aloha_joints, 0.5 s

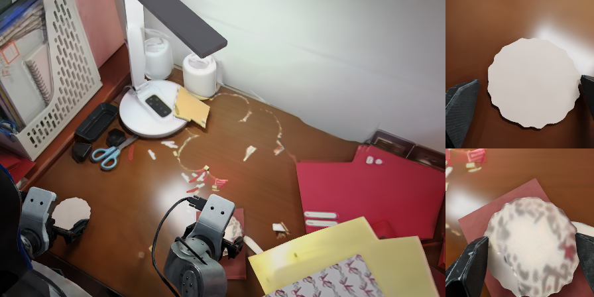R joints -17 -13 19 -21 58 59 -57, 300 -90 31, 69 0 -72, 1 -100 1, 67. L joints 33 39 -9 -41 -45 24 35, 188 210 10, 75 14 -64, 18 -98 0, 81. Camera 19 -239 759, 51 27 -82, 47 -88 0
[0.572, 0.680, -0.150, -0.711, -0.788, 0.425, 0.619, 0.99, -0.304, -0.218, 0.325, -0.372, 1.017, 1.035, -0.996, 0.82]

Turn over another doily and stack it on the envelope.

[0.554, 0.675, -0.180, -0.672, -0.767, 0.403, 0.608, 0.65, -0.312, -0.217, 0.342, -0.333, 0.981, 0.998, -0.966, 1.00]
